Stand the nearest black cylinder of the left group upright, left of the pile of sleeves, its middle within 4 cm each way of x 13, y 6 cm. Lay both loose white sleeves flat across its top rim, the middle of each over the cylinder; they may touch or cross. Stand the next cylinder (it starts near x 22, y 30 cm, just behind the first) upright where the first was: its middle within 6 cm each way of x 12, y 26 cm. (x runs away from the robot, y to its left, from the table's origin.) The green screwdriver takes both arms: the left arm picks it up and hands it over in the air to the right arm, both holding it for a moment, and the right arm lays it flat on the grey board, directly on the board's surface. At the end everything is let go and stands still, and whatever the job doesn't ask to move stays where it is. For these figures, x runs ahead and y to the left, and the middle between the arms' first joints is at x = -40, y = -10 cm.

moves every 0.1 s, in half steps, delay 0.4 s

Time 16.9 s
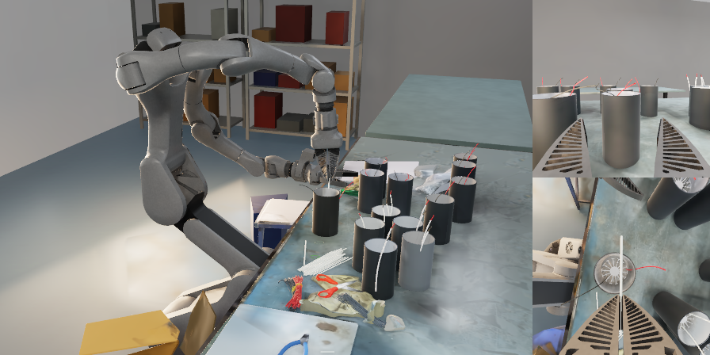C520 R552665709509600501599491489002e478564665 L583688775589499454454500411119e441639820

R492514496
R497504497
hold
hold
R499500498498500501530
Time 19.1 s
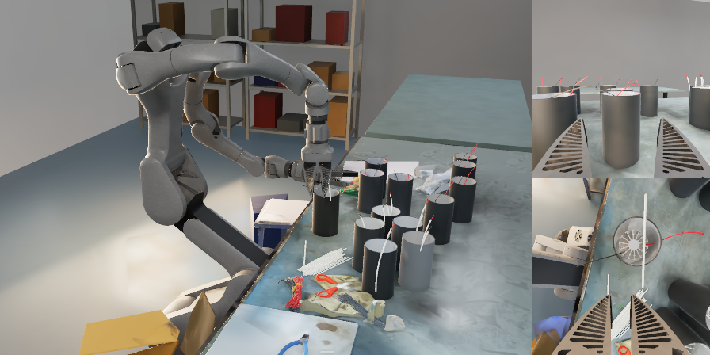C520 R539672691503600501600497492031e474564646 L583688775589499454454500411119e441639820

R487612494
R494592502
R493572505
R495546504
R495532504e498532507
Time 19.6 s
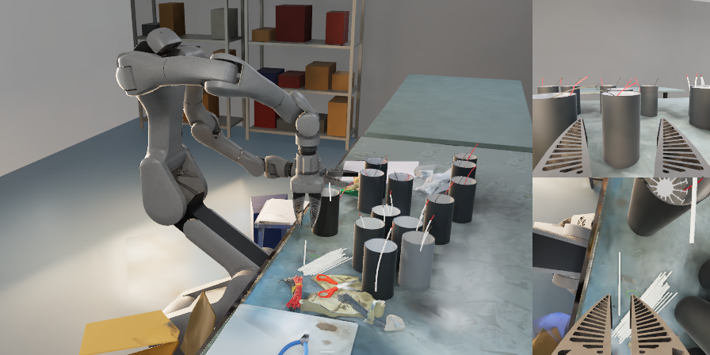C520 R531693676501600502600499491031e469574633 L583688775589499454454500411119e441639820

R499524503e498526505
R494522500
R495512498
R498504501
hold
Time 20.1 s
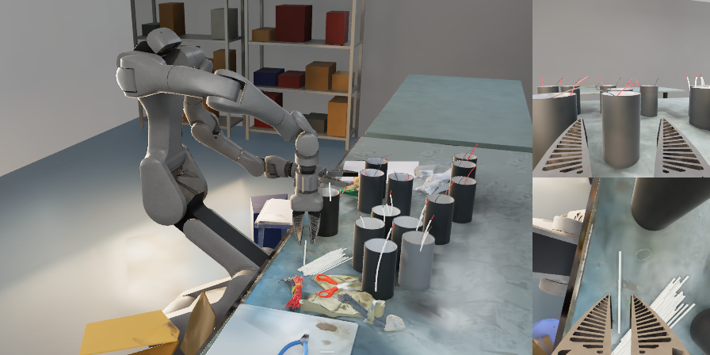C520 R531706677501600502600499491031e469584635 L583688775589499454454500411119e441639820

hold
hold
hold
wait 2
R500512500501500502495
R501522502501500502495
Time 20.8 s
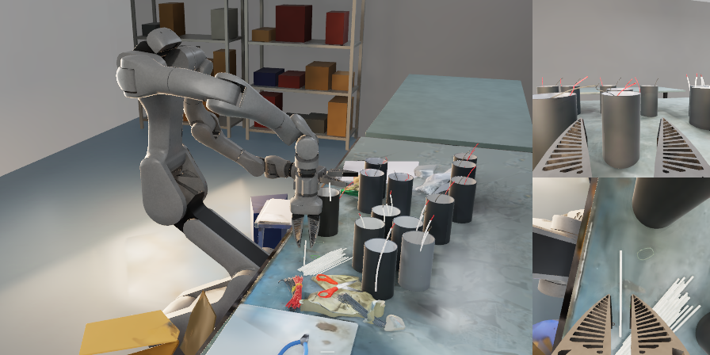C520 R530708676501600502600499491031e469586635 L583688775589499454454500411119e441639820

R499522503
R497518503
R501512502
R503508501
R502504499
hold
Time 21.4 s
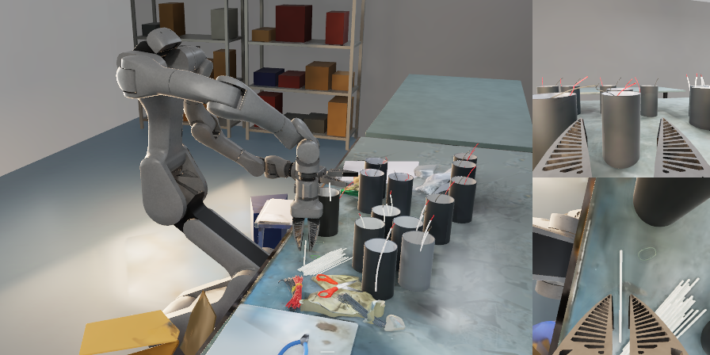C520 R530712677500600502600500491026e469588637 L583688775589499454454500411119e441639820

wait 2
R502502499500500500495
R502504499500500500495
R500504500500500500495
R498504501500500500495
R500502500500500500495
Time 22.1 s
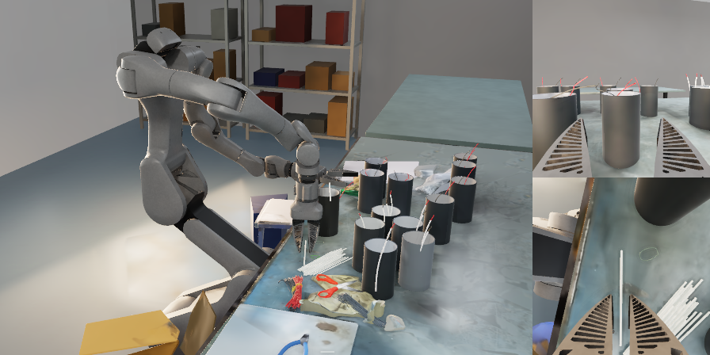C520 R530713677500600502600500491025e469589637 L583688775589499454454500411119e441639820

R500502500500500500495
R500504500500500500495
R501504502500500500495
R501502502500500500495
R498502501500500500495
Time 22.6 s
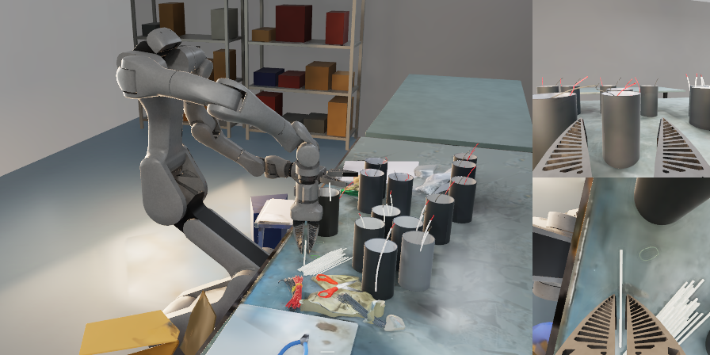C520 R530714677500600502600500491015e469590637 L583688775589499454454500411119e441639820

hold
hold
R496502501
R496502501500500500507
hold
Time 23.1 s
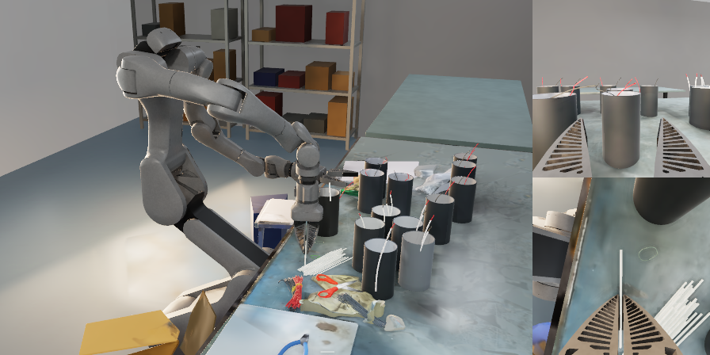C520 R531714677500600502600500491004e469590638 L583688775589499454454500411119e441639820

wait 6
R496472501
R496442501
R505396496
R507370495
R512358498499502496500
R513356502
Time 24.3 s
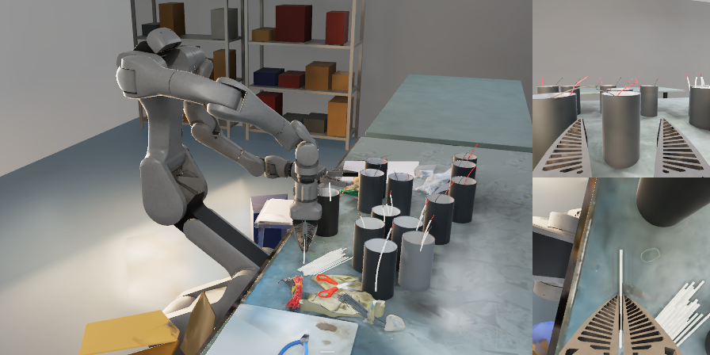C520 R530712677500600502600500492003e469587637 L583688775589499454454500411119e441639820

R520362520500500494500e499430498
R526368537500500494500e505440513
R536402566498502494500
R546428594497500492500
R546464617500500494500
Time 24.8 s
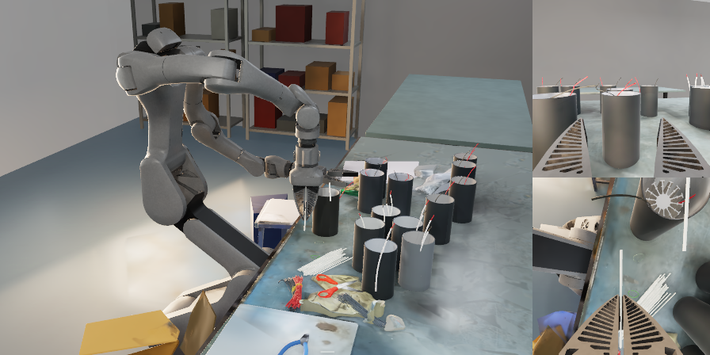C520 R530681679501600502600500492004e469570634 L583688775589499454454500411119e441639820

R548486623500500494500
R541512621
R538522618499498496500
R523544577
R505562537
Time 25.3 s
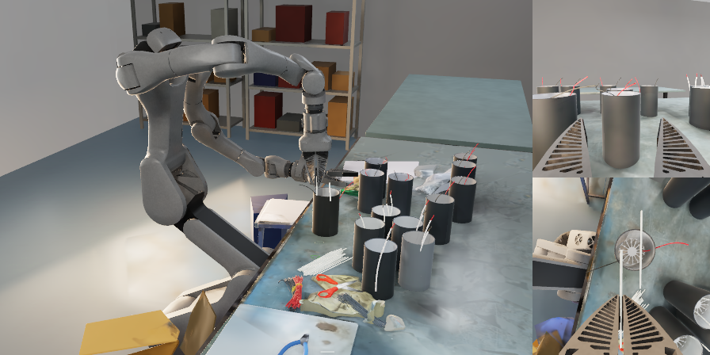C520 R541663699507600502599493491004e475564648 L583688775589499454454500411119e441639820

R501554508
R499536504
R503516501
R504504501
R504500501
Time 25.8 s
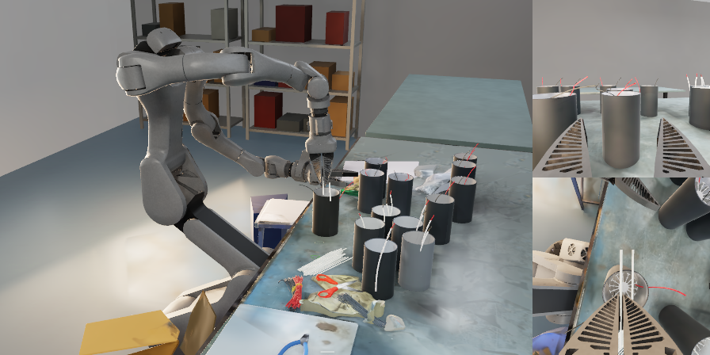C520 R547672717509600501599492492004e478573668 L583688775589499454454500411119e441639820

R504498499
R504498499
R504498499
R504498499
hold
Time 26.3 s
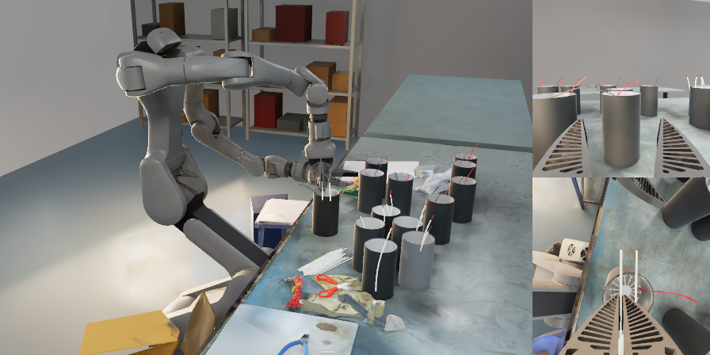C520 R547676718508600501599492492004e478576668 L583688775589499454454500411119e442639820

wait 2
R502498499500500500514 L521500488
R502498499500500500511 L541500479
R499472498500500500506 L564500466
R497446499 L577500460
R486420490507498483500 L573496461
R472408480514494467500 L563492469
R457416458519492453500e456480307 L545496477
R451428447521492446500e430522300 L534496482
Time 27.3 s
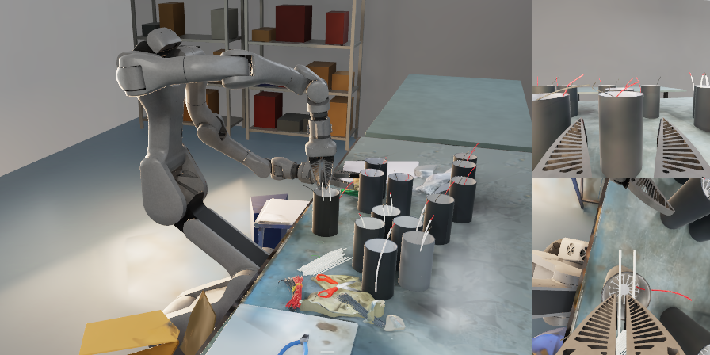C520 R548672717509600501599491492014e478574666 L591688770589499454454500411119e448640817

R440442445523490441500e407554306 L517498488
R433450443525490440500e381568315 L506498492
R431456444525490440500e356570331 L500500494
R431460448525490444500e333564354 L500498494
R436464457522490450500 L501498496
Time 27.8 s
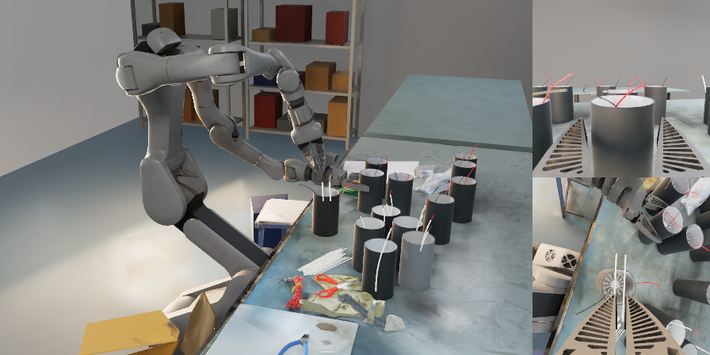C520 R543655715538592514593462496014e470569638 L603688765589499454454500411119e460641811

R446462462521490452500
R452464468521492457500
R461458467521492457500e298524477
R471466472516496467500e344514497
R482474474511498477500e396508507
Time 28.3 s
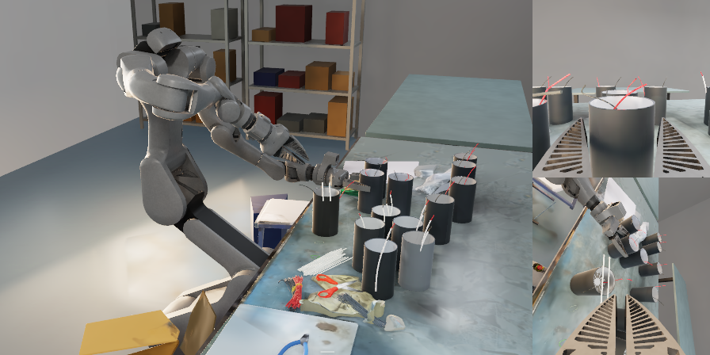C520 R530645704574558535563423494014e435582604 L604688764589499454454500411119e461641810

R492492484505500490500
R503496490
R503500497
R501502497
R501502497
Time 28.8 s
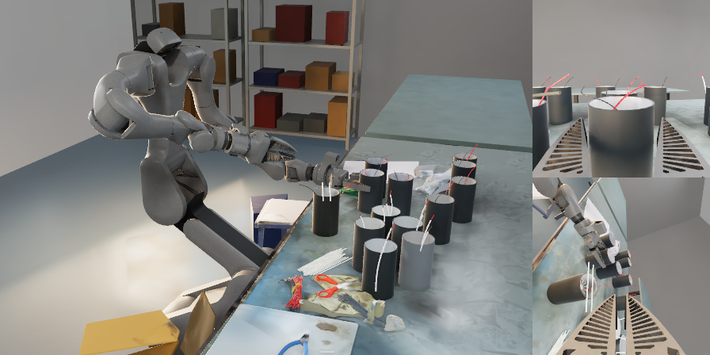C520 R522638699584530545540409487014e399587599 L604688764589499454454500411119e461641810

R501502497
R501502497
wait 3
L500500500500500500494
L500500500500500500494
L500500500500500500488
L500500500500500500488
L500500500500500500488
L498500501500500500488
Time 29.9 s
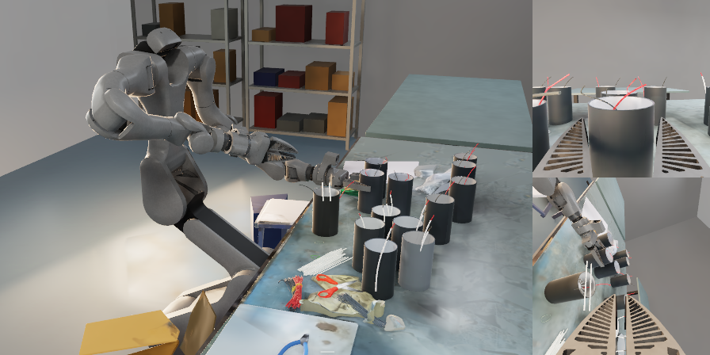C520 R522638698585529545539409486014e397587599 L604688764589499454454500411115e461641810

L498500501500500500494
L500500500500500500494
L500500500500500500494
L500500500500500500504
hold
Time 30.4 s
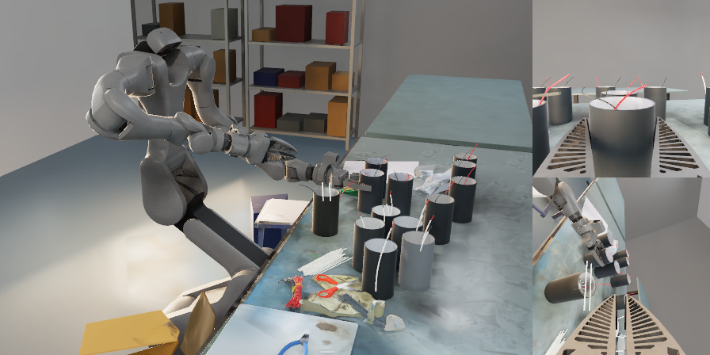C520 R522638698585529545539409486014e397587599 L604688764589498454454500411107e461641810

hold
L494486502
L489472504
L453466512500506500500
L419470518500510500500
L400488517500514500500
L396498512501516502500
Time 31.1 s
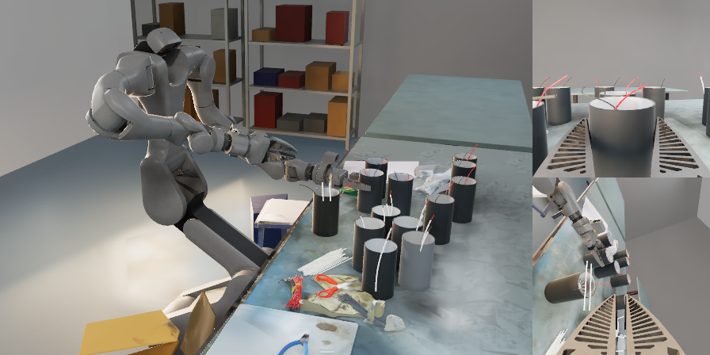C520 R522638698585529545539409486014e397587599 L603686764589499453453500411107e458640812

L429510510500510500500
L461518510e482506496
L486516509
L498510505
L505504502
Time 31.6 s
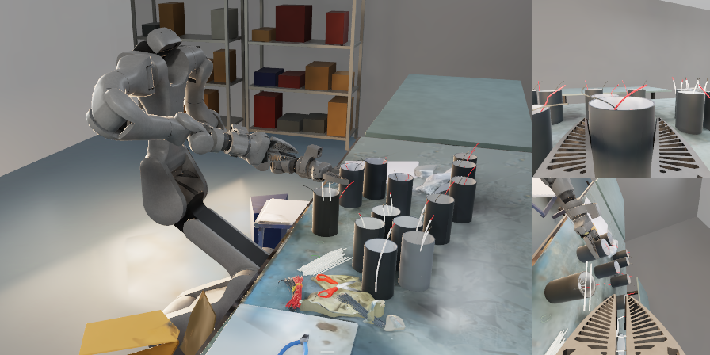C520 R522638698585529545539409486014e397587599 L583683765583500444444500417107e443638822

L504504501
L504498501
L504498501
L504500501
L503500501
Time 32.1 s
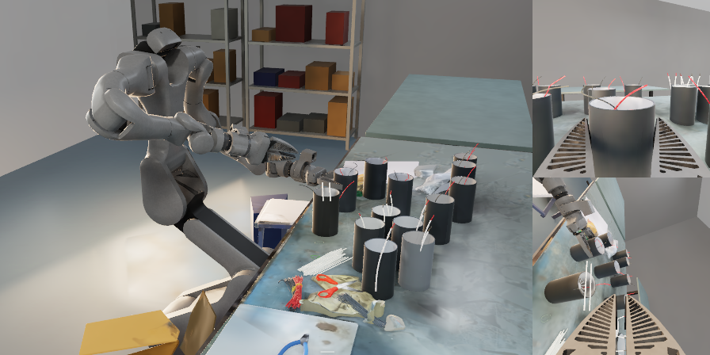C520 R522638698585529545539409486014e397587599 L579687766583499444444500417107e442639821

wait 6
L503500501500502500514
L503500501500502500514
L501498502500500500510
hold
hold
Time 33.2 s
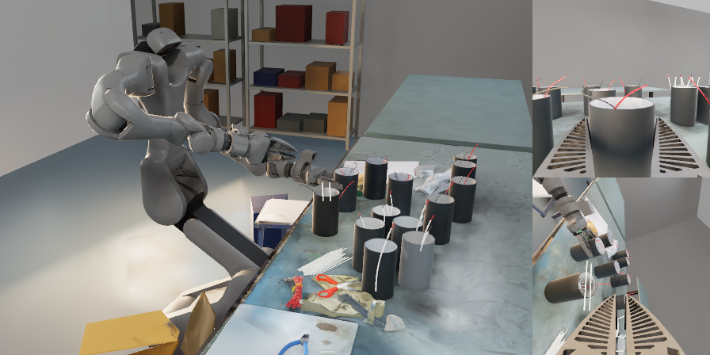C520 R522638698585529545539409486014e397587599 L579687766582499443443500418109e443639820

hold
hold
L480502516
L460502529
L435500555502500506500
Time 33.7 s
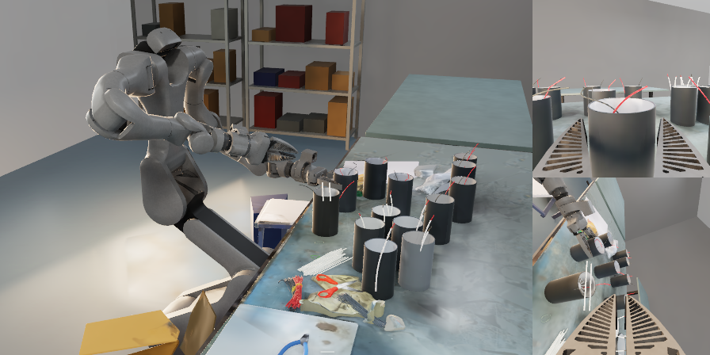C520 R522638698585529545539409486014e397587599 L579687766582499443443501418119e442639821

L419502571505498509500
L444518580516496526500
L476526587523492541500
L497524575528492547500e468404577
L506530564528494549500e499412562
L513528559528494549500
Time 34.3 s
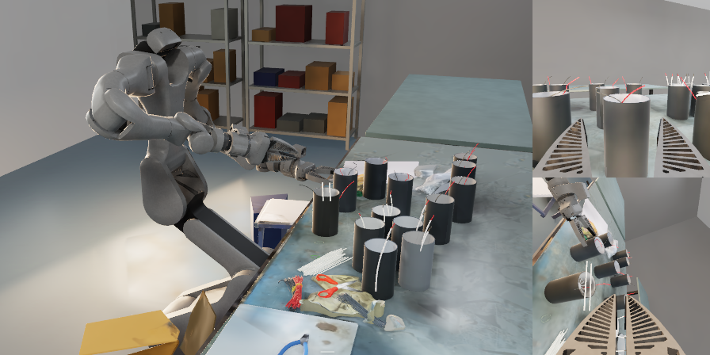C520 R522638698585529545539409486014e397587599 L568687779583505445445499417119e432633828

L520524563530494549500
L520520556528494543500
L523512553524494538500
L520502538518496526500
L522496531512498517500
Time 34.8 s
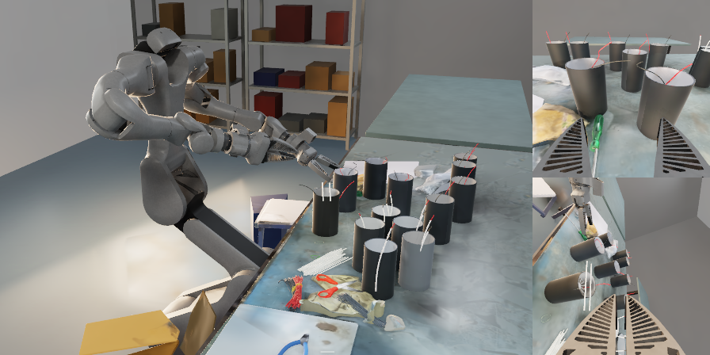C520 R522638698585529545539409486014e397587599 L571693799576549458454497412119e429612845

L512498517507498508500
L508494506e508504497
hold
L504496501
L503498503
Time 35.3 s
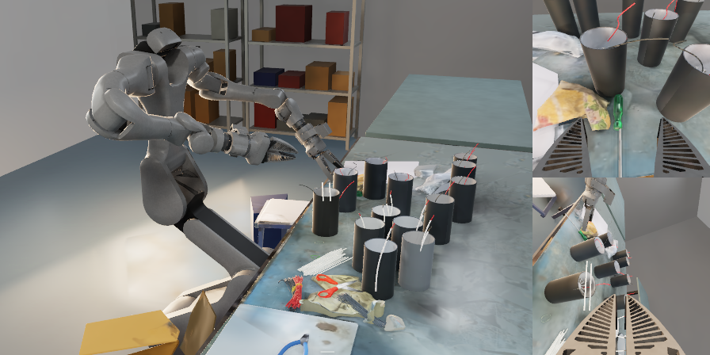C520 R522638698585529545539409486014e397587599 L574696810562573471458500409119e445601848

L503498503
hold
hold
hold
hold
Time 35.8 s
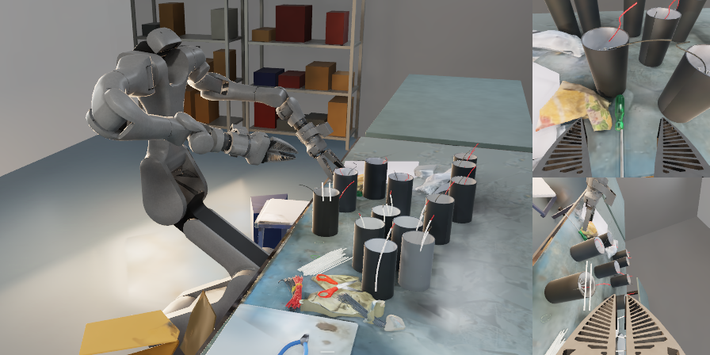C520 R522638698585529545539409486014e397587599 L574696810561574472458500409119e446601848

hold
L509512497500500500494
L516526492500502500494
L529532492499502498488
L537534491499500498488
L539530490499500498488
L538524493499500496488
L531520493499500496488
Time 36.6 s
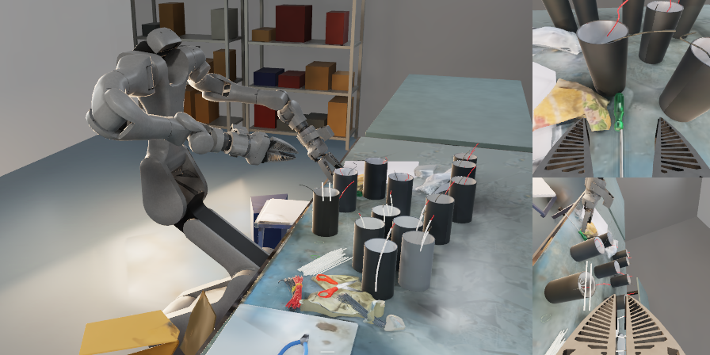C520 R522638698585529545539409486014e397587599 L576700809561574471457500410110e448603847

L523518494499498498488
L516512496499498498488
L508512499499500498488
L502514499500500500488
L498516501501500502488
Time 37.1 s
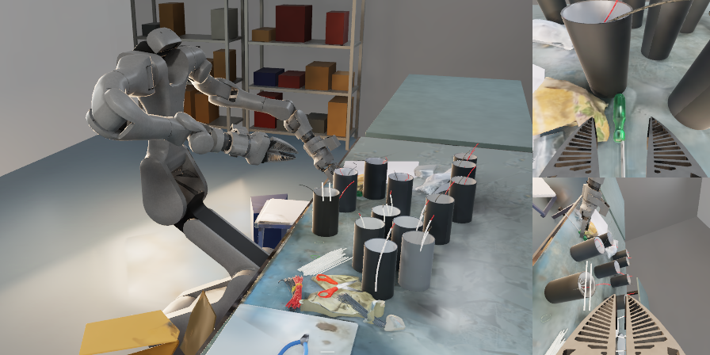C520 R522638698585529545539409486014e397587599 L582709806561574471457500410084e456606843

L496512501501500502488
L497508503500500500488
L496504501500500500488
L496504501500500500488
L496504501500500500488
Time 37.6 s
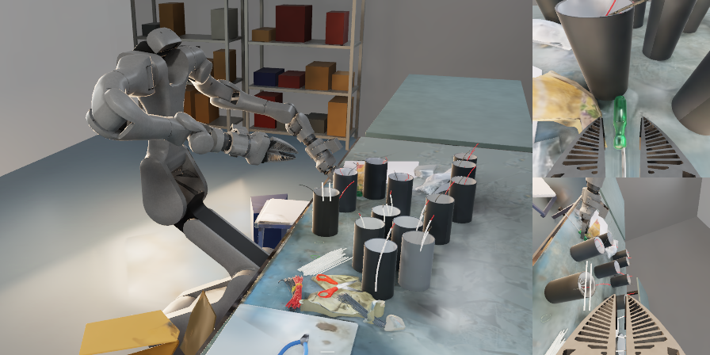C520 R522638698585529545539409486014e397587599 L584711806561573471457500410058e458608842

L499502503500500500493
hold
hold
hold
hold
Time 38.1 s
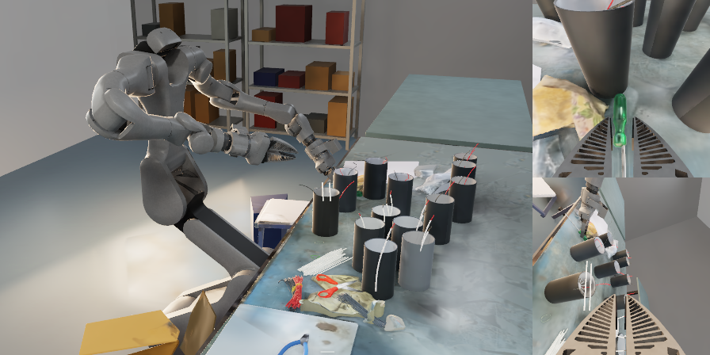C520 R522638698585529545539409486014e397587599 L584712806561573471457500410033e457608842

L500500500500500500494
L500500500500500500494
L500500500500500500488
L500500500500500500488
L500500500500500500489
L500500500500500500489
L500500500500500500494
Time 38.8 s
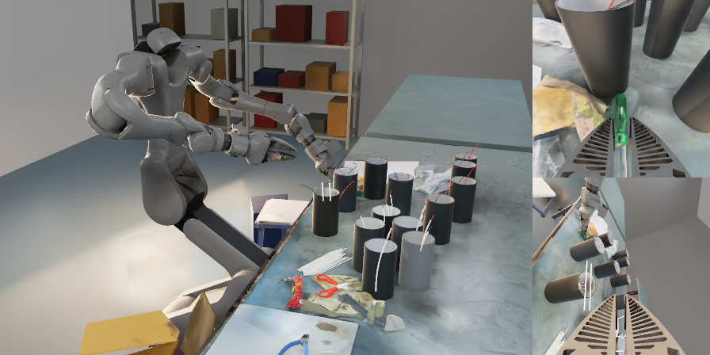C520 R522638698585529545539409486014e397587599 L584712806561573471457500410023e457608842

L500500500500500500494
L500500500500500500494
L500500500500500500504
hold
hold
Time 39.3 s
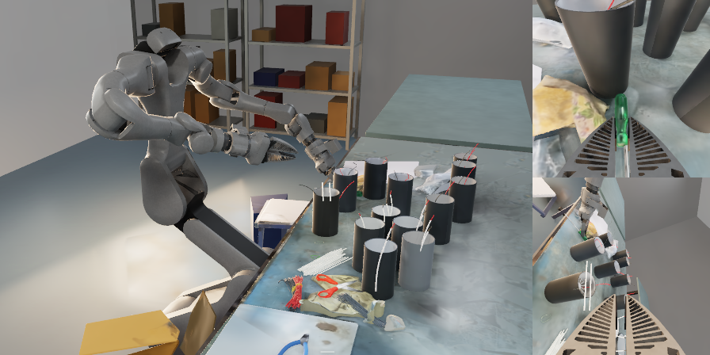C520 R522638698585529545539409486014e397587599 L584712806561573471457500410020e457608842

R500500500500500500538 L492474501502502499500
R500500500500500500538 L481446500501504497500
R500500500500500500521 L463420498502506495500
L447408500503508497500
Re509484497 L435406498504510499500
Re513480495 L435408496504512499500
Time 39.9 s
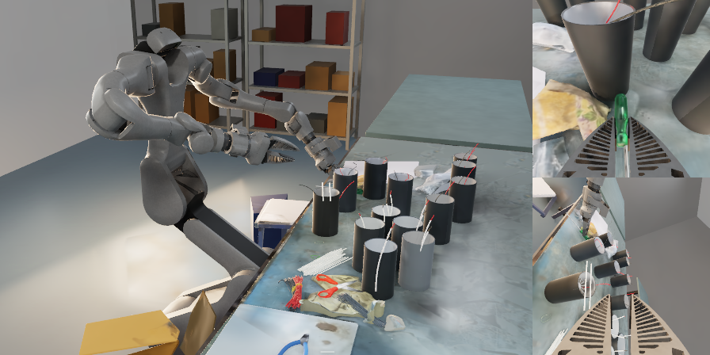C520 R522638698585529545539409486039e397587599 L584707807563572471456501410020e455606843

R508490497 L433410486505514496500e423480517
L436408481506516492500e423488511
R499504498 L438410463507520485500
R497504499e513478495 L438416446510526480500
Re520474495 L442430417511534473500
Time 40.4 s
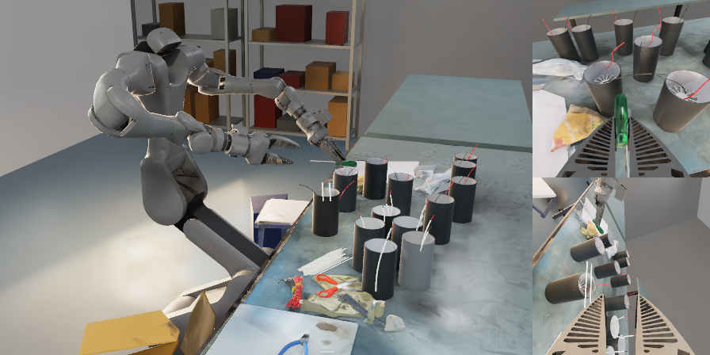C520 R522638699585529545538409486051e399585599 L575678807566568468450508414020e440596850

R506490500 L447444400514538469500
L453458385513540466500
R499504498 L459470379514542463500
R497504499e518476496 L462478376514542463500
Re520474495 L466478374514542463500e509516497
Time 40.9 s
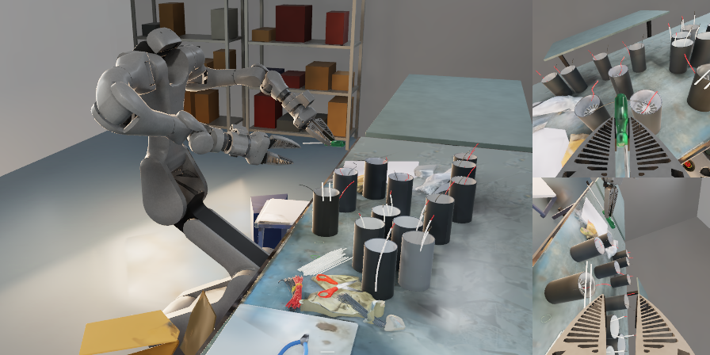C520 R522638698585529545538409486051e401582598 L562655794569558458435527429020e423592852

R504492501 L467478372514544463500e523520498
L471472372512544462500
R499504498 L472474374514542461500
L472476374514542461500
Re516480496 L470474375514542461500
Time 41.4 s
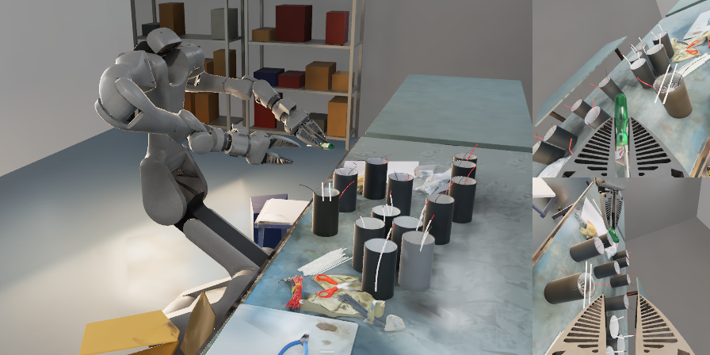C520 R522638699585529545538409486051e403580598 L552650763566544439428558462020e420593851

Re516480498 L473474378514542463500
R524502513 L477476394512536468500
R542516521 L483476411511530471500e570502488
R543534531 L487482434507522478500e551504488
R543538536 L495478451505516483500
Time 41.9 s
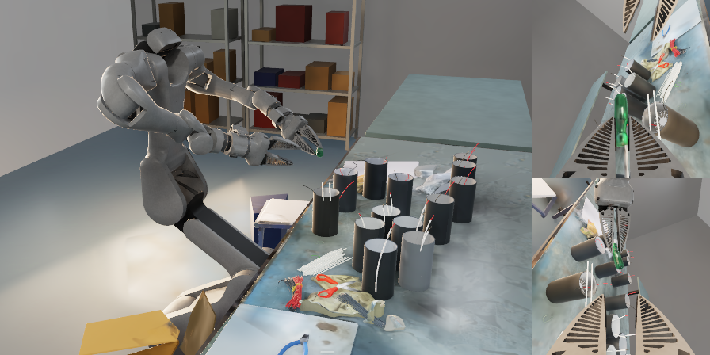C520 R522638698585529545539409486051e406579598 L544646732552533421443582496020e434595851

R532532529 L499486475503508490500
R523528524 L503490490501504496500
R511516513 L501496497
R500510506 L501496497
R498504501 L501496497
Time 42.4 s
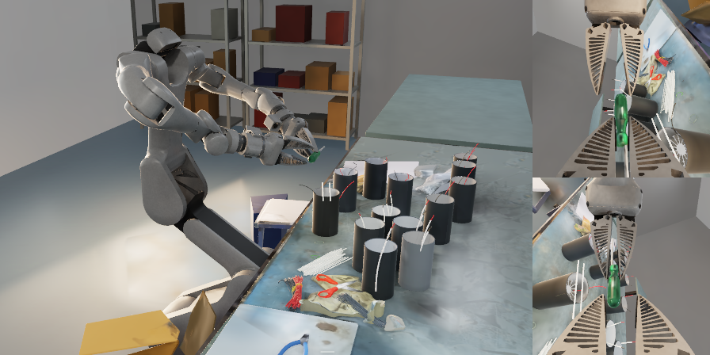C520 R534640703585528544538408486051e422581599 L539643714541531414460591513020e449594849

L502496499
R498504501
R498504501
hold
hold
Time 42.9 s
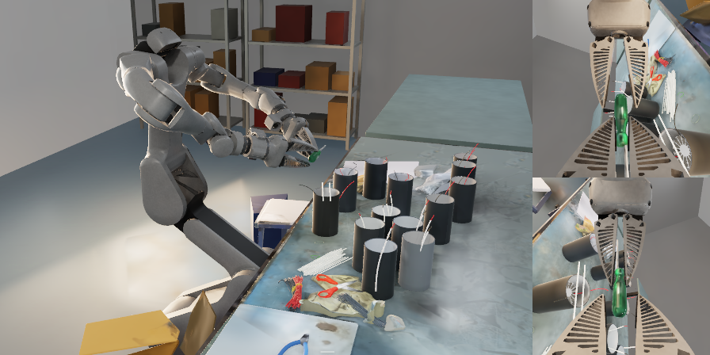C520 R536643705585529545538409487051e427583600 L539643714540530414462591514020e450593849

hold
hold
R500500500500500500494
R500500500500500500494
R500500500500500500488
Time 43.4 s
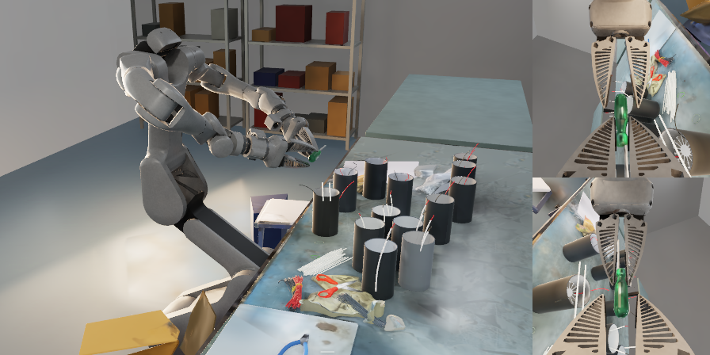C520 R536643706585529545539409486051e427583601 L540643714540530414462591514020e450593849

R500500500500500500488
R500500500500500500488
R500500500500500500488
R500500500500500500488
R500500500500500500488
R500500500500500500488
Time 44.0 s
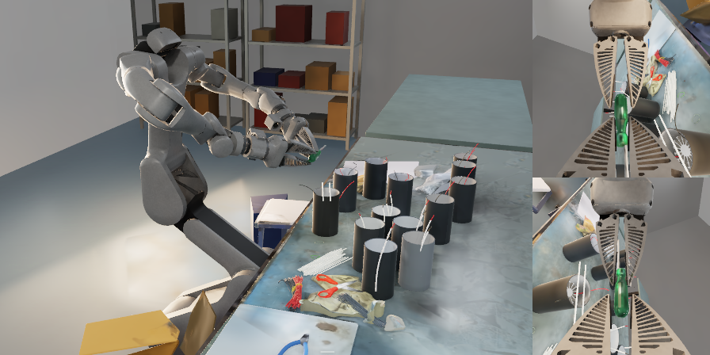C520 R536643706585529545539409486032e427583601 L540643714540530414462591514020e450593849

R500500500500500500494
R500500500500500500494
R500500500500500500494
R500500500500500500504
hold
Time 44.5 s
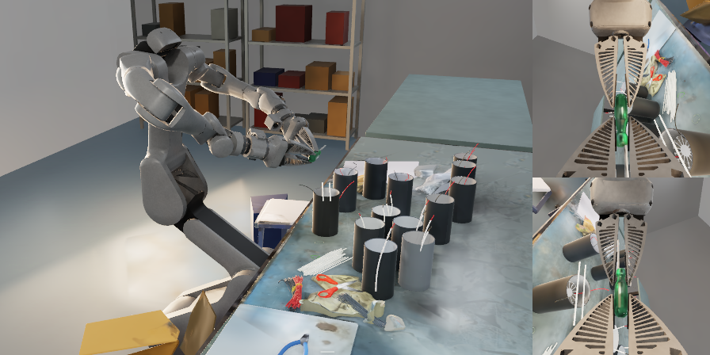C520 R536643706585529545538409486023e427583601 L540642714540530413462591514020e450593849

hold
L500500500500500500540
L500500500500500500540
L500500500500500500526
L500500500500500500505
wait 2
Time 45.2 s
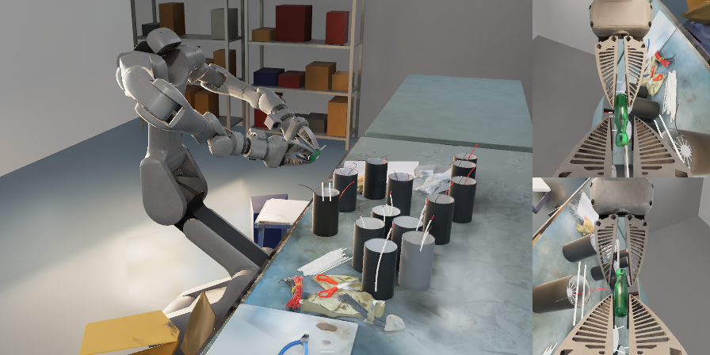C520 R536643706585529545538409486023e427583601 L540642714540530413462591514044e450593849

hold
L494494525
L490488550
L478492582
L471488604
R490510472509512501500 L472494599
R480520444517524500500 L475498585
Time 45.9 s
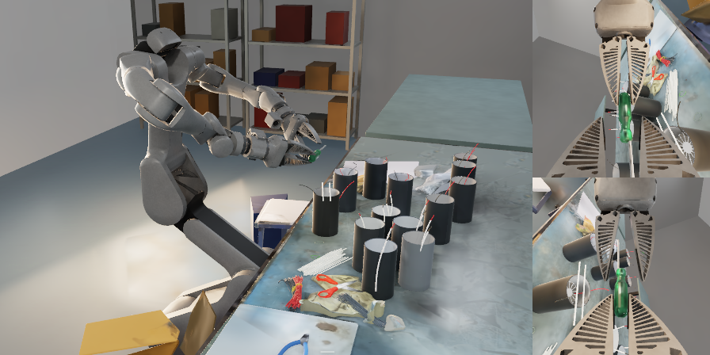C520 R536643706585529545538409486023e427583600 L540640717540529413463592514059e446593849

R468536422524534502500 L482498562
R463542415526538501500 L487502541
R459548402530542502500 L492504520
R453552394533546503500e404568511 L496504508
R451552388536548504500e404566517 L498504501
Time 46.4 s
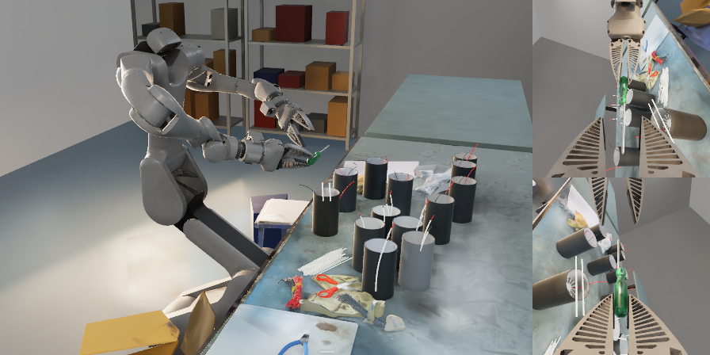C520 R534644698589525537535410475023e421587600 L535635738540529413463592514059e430592852

R439572388537548508500 L498504501
R444564391536548504500 L498504501
R437576391534548507500e360592561 L498504501
R423590379539554509500e344596581
R410602356546562511500e330600606
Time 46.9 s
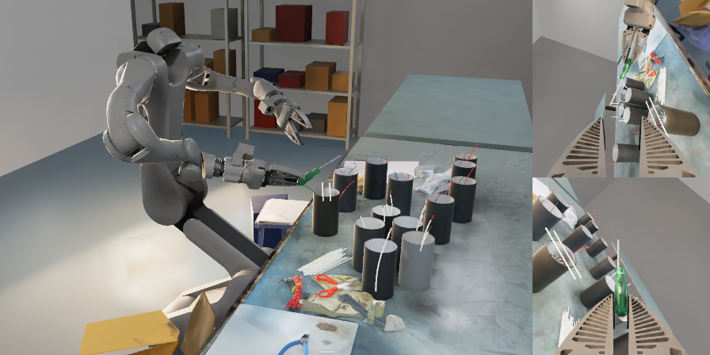C520 R527651672598517506517421441023e403602602 L534635742540530413462592513059e427591852

R398608335551572512500e323600629
R388618311557580511500e327596647
R376626291560586513500e338588660
R369630283560588513500e360578667
R370630298558584513500e397568662
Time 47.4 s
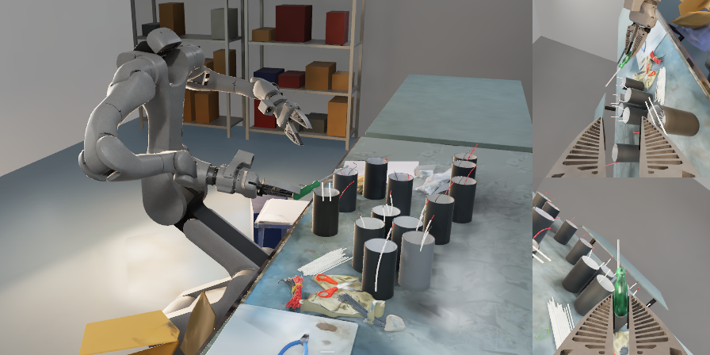C520 R523656655597515482496436423023e384618613 L534635742540530413462591514059e427591852

R386616337553572511500e444558645
R420586389543556506500
R445558401537548502500
R452548396534548501500
R457544397533550499500e595556617
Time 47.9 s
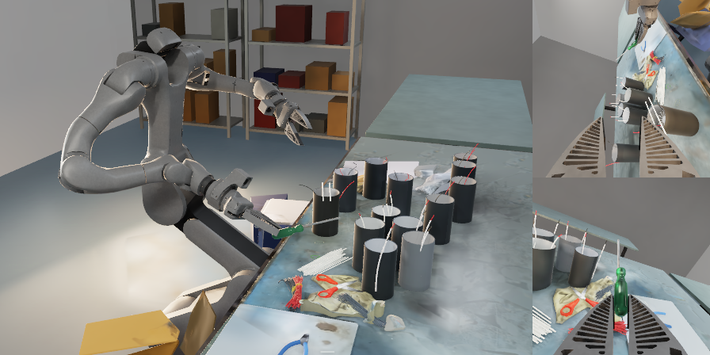C520 R507672616574533442451468419023e364636640 L534635742540530413462591514059e427591852

R458546400535550498500e630550615
R464548405537548497500
R475550420533542497500
R483550430528536496500e649500530
R491552457516522498500
